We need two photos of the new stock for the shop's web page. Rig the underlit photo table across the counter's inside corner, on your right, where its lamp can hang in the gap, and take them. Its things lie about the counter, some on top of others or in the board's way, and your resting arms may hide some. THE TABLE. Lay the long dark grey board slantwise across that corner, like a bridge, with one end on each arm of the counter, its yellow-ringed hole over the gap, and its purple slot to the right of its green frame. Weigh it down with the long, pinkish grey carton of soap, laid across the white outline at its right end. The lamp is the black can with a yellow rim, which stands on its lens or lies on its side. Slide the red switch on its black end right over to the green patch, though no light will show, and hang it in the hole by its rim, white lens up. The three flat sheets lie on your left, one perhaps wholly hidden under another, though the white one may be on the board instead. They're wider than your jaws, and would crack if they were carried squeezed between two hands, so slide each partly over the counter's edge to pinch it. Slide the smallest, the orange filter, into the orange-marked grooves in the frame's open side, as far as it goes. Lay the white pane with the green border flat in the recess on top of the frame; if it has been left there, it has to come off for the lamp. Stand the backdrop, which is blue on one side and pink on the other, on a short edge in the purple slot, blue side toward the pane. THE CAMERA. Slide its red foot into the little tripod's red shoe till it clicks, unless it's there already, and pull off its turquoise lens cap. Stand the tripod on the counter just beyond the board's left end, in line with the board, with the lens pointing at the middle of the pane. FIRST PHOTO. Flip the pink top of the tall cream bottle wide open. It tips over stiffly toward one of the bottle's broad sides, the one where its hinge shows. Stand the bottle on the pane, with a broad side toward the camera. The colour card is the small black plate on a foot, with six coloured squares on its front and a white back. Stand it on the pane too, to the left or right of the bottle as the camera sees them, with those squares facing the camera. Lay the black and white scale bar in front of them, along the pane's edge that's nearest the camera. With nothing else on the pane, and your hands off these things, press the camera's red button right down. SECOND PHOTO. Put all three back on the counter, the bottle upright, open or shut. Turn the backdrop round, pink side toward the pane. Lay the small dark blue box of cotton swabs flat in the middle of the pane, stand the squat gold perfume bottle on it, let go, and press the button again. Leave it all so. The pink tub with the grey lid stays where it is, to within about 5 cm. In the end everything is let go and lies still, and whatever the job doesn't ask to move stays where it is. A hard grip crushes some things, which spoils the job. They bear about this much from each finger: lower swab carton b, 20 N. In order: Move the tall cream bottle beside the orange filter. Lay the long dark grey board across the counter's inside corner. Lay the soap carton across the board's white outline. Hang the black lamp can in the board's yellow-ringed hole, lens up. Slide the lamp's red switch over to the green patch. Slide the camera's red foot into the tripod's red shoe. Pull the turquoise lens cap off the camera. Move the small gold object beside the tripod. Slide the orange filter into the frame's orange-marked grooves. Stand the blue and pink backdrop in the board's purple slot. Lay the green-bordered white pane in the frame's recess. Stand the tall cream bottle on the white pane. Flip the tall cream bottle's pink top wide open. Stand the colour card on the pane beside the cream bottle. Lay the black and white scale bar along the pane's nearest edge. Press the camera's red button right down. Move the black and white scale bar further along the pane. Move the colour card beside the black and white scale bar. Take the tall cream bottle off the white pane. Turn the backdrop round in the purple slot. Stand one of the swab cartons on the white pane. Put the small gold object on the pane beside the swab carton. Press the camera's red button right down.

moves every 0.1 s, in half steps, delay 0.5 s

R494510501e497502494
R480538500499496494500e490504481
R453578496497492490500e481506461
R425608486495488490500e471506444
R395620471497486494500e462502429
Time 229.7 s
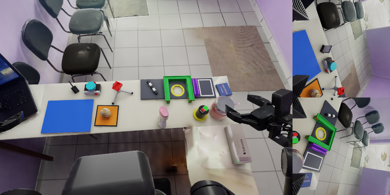C563 R589663335467556576592500540103e597661217 L371663329530558576593500463104e377676230

R368614455502484500500e453494414
R348596439504484506500e446484406
R343564429509488513500e444472406
R349528426512494519500e442462409
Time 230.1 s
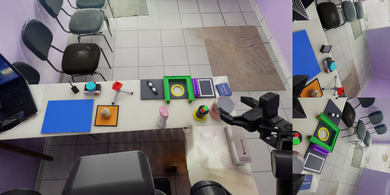C563 R583673335468557575590495543103e594661211 L371663329530558576593500463104e377676230

R370500431510500521500e445456420
R395478443510504521500e452456436
R426472460510506519500e464462451
R458480475505504514500e478474472
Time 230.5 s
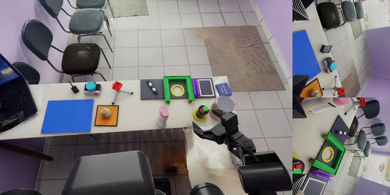C563 R557691328461553575586491550103e585660196 L371663329530558576593500463104e377676230

R483494487e491490489
R496498496
hold
hold
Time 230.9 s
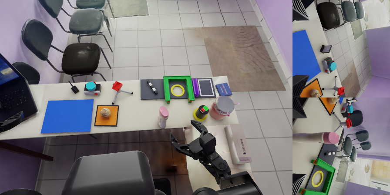C563 R534689317456539581587497549103e575652181 L371663329530558576593500463104e377676230

hold
R495528508500500500460
R489556517500500500460
R489556515498498500464
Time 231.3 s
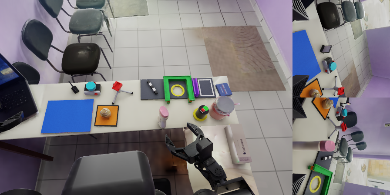C563 R530687315455537582588500548103e573650178 L371663329530558576593500463104e377676230

R479536534500498500478
R470528553500500500493
R470518549
R470516551
R472520553
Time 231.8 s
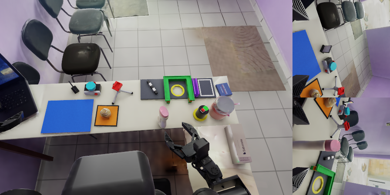C563 R529694316456537582588500548077e574654181 L371663329530558576593500463104e377676230

R479512536e510530543
R484508529e509522535
R482514530
R484512527
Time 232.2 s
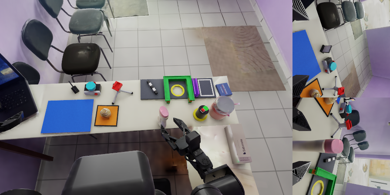C563 R524700325456538581588501548063e576663190 L371663329530558576593500463104e377676230

R493506515502498500460
R498502504500498500460
R500502500500498500460
R500500500500500498464
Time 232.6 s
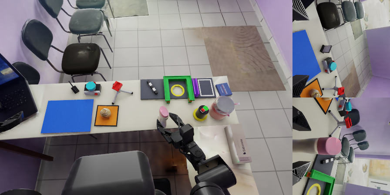C563 R520703332455537581588501548063e577670198 L371663329530558576593500463104e377676230

R502500502500500498471
R500500502500500500471
R500500502500500500471
R500474500
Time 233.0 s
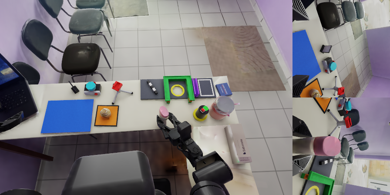C563 R519704335455537581588501548033e576673201 L371663329530558576593500463104e377676230

R500450500
R500456504
R502478504
R502494502
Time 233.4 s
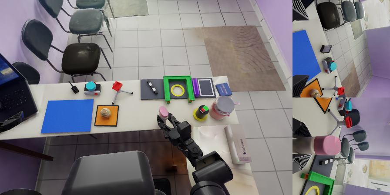C563 R519704335455537581588500548030e576673202 L371663329530558576593500463104e377676230

R500494502
R500496500
R500496500
R500496502
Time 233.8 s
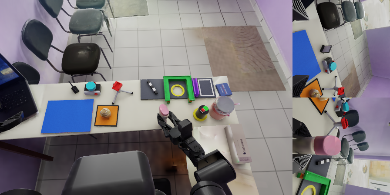C563 R519699334455538581587501548030e577672202 L371663329530558576593500463104e377676230

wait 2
R474498498502484500490
R447498494500466500490
R437502495500460500490
R442502497500462500490
R440502497500462500490
R440500499502460500490
R440500497502460500490
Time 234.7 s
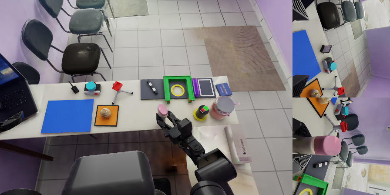C563 R515698334448537577583500555030e579672205 L371663329530558576593500463104e377676230

R440500497500462498490
R438500497500462500490
R438500499500460500490
R440500499502460500490
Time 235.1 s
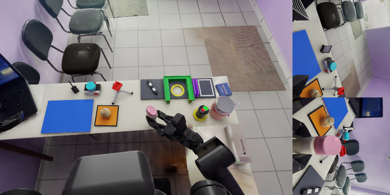C563 R502698332428537559564501577030e586673218 L371663329530558576593500463104e377676230

R440496501502462500490
R462498503502478500490
R466498505502482500490
R462502497500476500490
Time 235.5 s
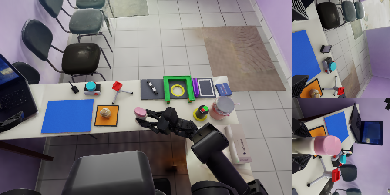C563 R489698330414537535539501592030e588674233 L371663329530558576593500463104e377676230

R458498500500476502490
R474508502500486500490
R486518503
R492520499498496500490
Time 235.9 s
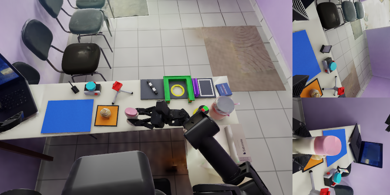C563 R480698330409537516517500599030e585676247 L371663329530558576593500463104e377676230

R492516497
R494514499
R494510499
R496510498
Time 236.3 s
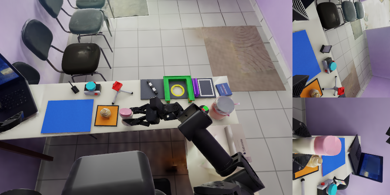C563 R474699330407537504505500600030e582677255 L371663329530558576593500463104e377676230

R496512498
R498514498
R498512496
R498508496
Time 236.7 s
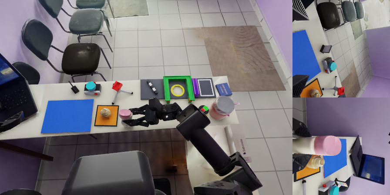C563 R473702329407537503503500600030e580678256 L371663329530558576593500463104e377676230

R496506496
R496504496
R496504496
hold
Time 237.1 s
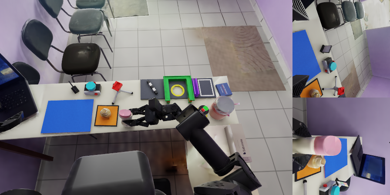C563 R473703330407537503503500600030e580678256 L371663329530558576593500463104e377676230

hold
hold
hold
R500500500500498500533
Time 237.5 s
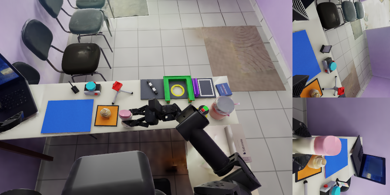C563 R473704330407537503503500600030e580678255 L371663329530558576593500463104e377676230

R500500500500498500533
R500500502500500500530
R502502502500500500514
R502502500500500500505
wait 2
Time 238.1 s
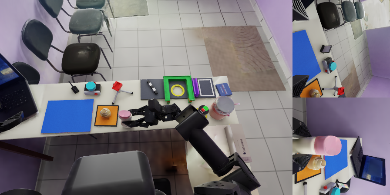C563 R472704329407537502502500600040e579678256 L371663329530558576593500463104e377676230

hold
R526488500
R550478500
R566476502
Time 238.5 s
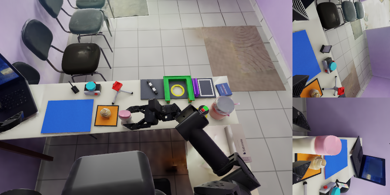C563 R472704329407537502502500600061e580678255 L371663329530558576593500463104e377676230

R562478501
R540486501
R532488499500500500524
R532486497500500500524
R534488501502502498519
R528490498502500500508
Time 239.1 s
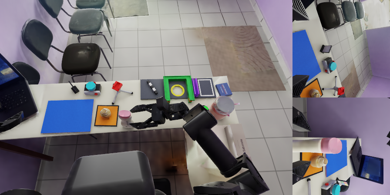C563 R482700329407536502502501600061e585675253 L371663329530558576593500463104e377676230

R522492498
R518494500
R516496501
R514498499
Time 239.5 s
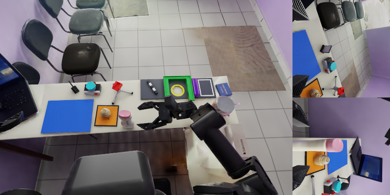C563 R489697329407537502502500600081e589672252 L371663329530558576593500463104e377676230

R514498499
R514496499
R514496501
R510498501
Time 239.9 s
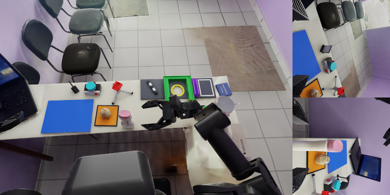C563 R492695329407536502502500600086e591671250 L371663329530558576593500463104e377676230

R504500500
hold
hold
hold
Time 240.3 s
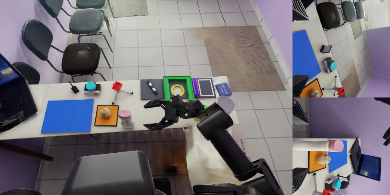C563 R495695329407536502502500600086e592670250 L371663329530558576593500463104e377676230

R503500506502500498500e502498504
R502502518508500495500e501496512
R499508536519498490500e498494524
R498510552529498486500e497492536
R498508566537496483500e496488545
R496506575544492478500e495484555
R497506581550490474500e493478561
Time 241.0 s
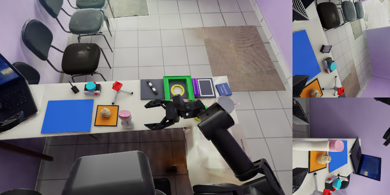C563 R495695329407537502502498600086e592669250 L371663329530558576593500463104e377676230

R499504582556484471500e494470567
R503504582559478467500e494462569
R511504579559476463500e494454571
R520506575559472459500e496448569
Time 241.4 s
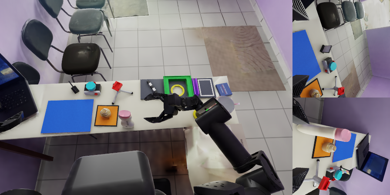C563 R495697341412546510498475597086e592667258 L371663329530558576593500463104e377676230

R534510569556466453500e493440565
R550514564550464450500e495434563
R571516560546464446500e497430554
R595518556539466442500e498428546
